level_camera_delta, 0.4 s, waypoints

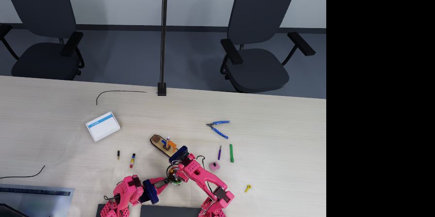R 108 808 208, 10 99 -9, 57 2 82, 7. L 27 860 213, 80 43 42, 46 0 -89, 19. Camera 878, 2 82 57, 100 -3 0

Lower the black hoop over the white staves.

R501509500499500499493 L500500500500500500481
